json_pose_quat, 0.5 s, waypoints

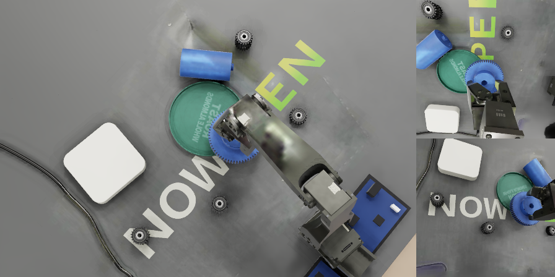R 131 -20 46, -3 0 -100, -100 0 3, 32. Camera 67 103 714, 12 -14 -98, -76 -65 0
{"arm": {"position": [0.131, -0.020, 0.046], "rotation": [0.011, 0.708, -0.706, -0.013], "gripper": 0.032}}

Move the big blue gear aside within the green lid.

{"arm": {"position": [0.126, -0.022, 0.062], "rotation": [0.009, 0.702, -0.712, -0.010], "gripper": 0.000}}
